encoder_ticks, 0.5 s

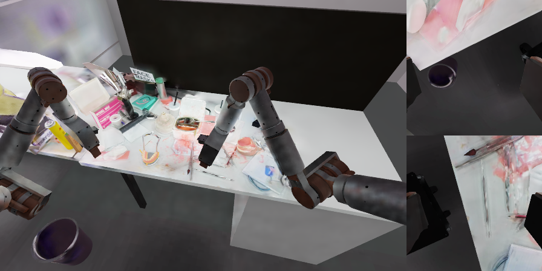R joints -46 101 71 -90 17 120 -20, 545 -25 150, 10 22 -97, 90 -43 0, 72. L joints -123 -71 109 -109 -37 129 -8, 600 407 118, 0 -1 -100, -60 -80 0, 72. Torso joints 506. Base. Head 0 47. Camera 153 -2 666, 68 0 -73, 0 -100 0
1529,3196,2856,1029,2237,3416,1819,72,652,1238,3292,809,1628,3518,1953,72,506,0,0,2048,2048,2583

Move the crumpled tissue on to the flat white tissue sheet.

1529,3196,2856,1029,2237,3416,1819,72,652,1238,3292,809,1628,3518,1953,72,506,22,-11,2044,2048,2582
